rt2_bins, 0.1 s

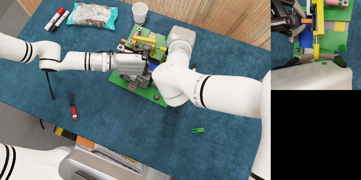R 476 -26 200, -11 26 -96, 99 7 -10, 13, tips -4 79 123, -2 117 130, -9 86 77, -27 86 72, -46 90 69. L 438 61 169, 84 -6 -53, -5 -100 3, 10, tips -2 79 131, 0 115 139, 10 86 85, 28 87 81, 46 93 78. Camera 132 -46 767, 28 11 -95, 39 -92 0

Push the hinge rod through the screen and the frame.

0 127 130 128 128 128 129 255 128 128 128 128 128 128 128 128 128 128 128 128 128 128 128 128 128 128 128 128 128 255 128 128 128 128 128 128 128 128 128 128 128 128 128 128 128
